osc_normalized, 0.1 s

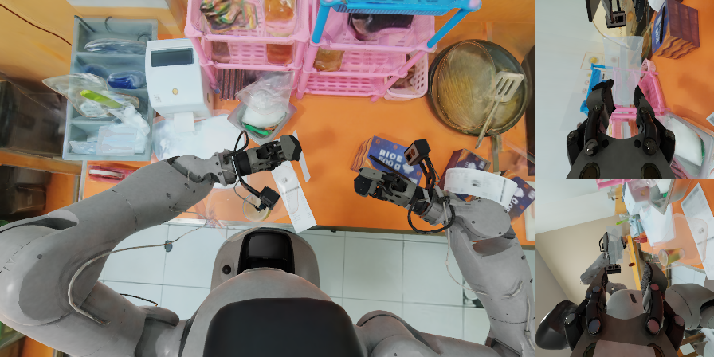R 357 -202 324, 39 89 -23, -23 -15 -96, 60. L 411 -47 322, 29 -95 -9, -21 3 -98, 31. Camera 285 13 931, 10 0 -100, 4 -100 0

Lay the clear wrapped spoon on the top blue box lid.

[-0.010, 0.027, -0.002, 0.008, 0.004, 0.015, 0.01, -0.006, -0.015, 0.004, -0.016, -0.004, -0.013, 0.58]
